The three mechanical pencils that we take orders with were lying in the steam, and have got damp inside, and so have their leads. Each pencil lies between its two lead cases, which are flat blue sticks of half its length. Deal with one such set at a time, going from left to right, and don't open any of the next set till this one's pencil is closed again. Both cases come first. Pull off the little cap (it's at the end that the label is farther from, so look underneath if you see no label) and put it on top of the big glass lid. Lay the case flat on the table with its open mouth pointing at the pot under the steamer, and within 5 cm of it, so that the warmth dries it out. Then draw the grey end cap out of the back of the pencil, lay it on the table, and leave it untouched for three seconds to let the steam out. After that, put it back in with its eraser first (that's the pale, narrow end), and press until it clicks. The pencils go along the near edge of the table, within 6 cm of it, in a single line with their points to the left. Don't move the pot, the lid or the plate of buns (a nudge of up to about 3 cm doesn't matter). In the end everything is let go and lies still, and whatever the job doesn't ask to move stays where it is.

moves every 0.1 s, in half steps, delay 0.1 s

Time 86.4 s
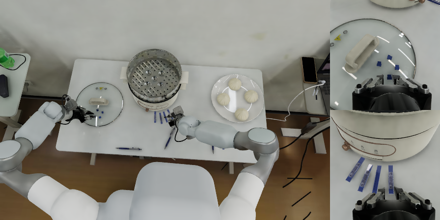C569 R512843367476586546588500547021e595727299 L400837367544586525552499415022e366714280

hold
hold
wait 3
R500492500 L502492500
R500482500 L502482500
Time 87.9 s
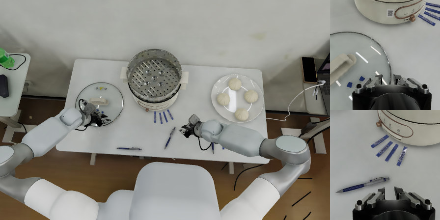C569 R526834346455585528558504581021e614710285 L426832359537588530565499424026e363711275

R606492399505450510500 L642504446496484500500
R606492399505452512500 L640502448498484500500
R603494405507456511500e548494402 L640504444496486500500
R599496412511460513500e540502406 L636504447496484500500
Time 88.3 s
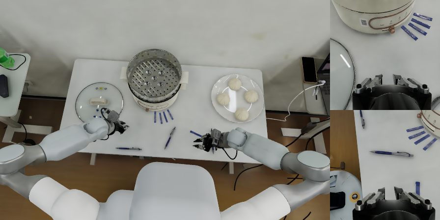C569 R543831324440579510521504598021e625703270 L452833349531589533575498434026e367720280

R569500440507478509500 L636504449498484500500
R547506464502492504500 L638504446498484500500
R515500487 L636504449498482500500
R511504493 L636504451498482498500e597572556
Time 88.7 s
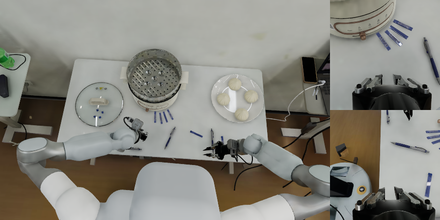C569 R554831314434575504505500600021e630704259 L479834340525590536584499446026e380733290

R504502496 L627506453498484498500e602568548
R504502496 L615506458500486500500
R502502496 L576508472500490502500
R502502496 L543504482500494500500
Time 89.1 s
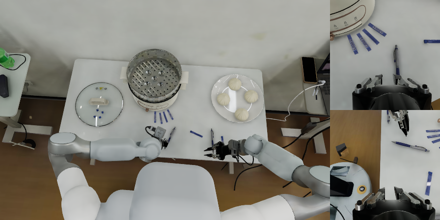C569 R555831314434575504505500600021e630704258 L503834331521590538589498455026e398746299

L510504499
hold
L498502504
L496500504
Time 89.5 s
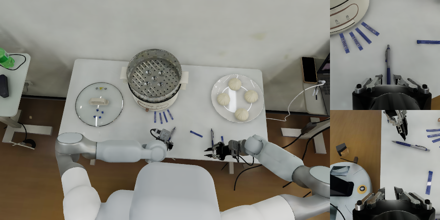C569 R555831314434575504505500600021e630704258 L507835330520590538590498457026e403749300

L498500504
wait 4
L504504506
L509510509
L515520517
L518526521
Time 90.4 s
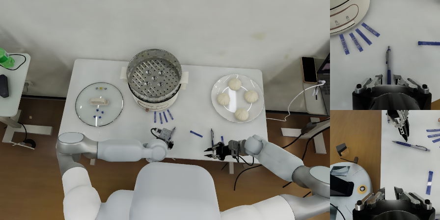C569 R555831314434575504505500600021e630704258 L508836332520590539591498458026e405749300

L513532515
L509534507
L502528500
L500516498
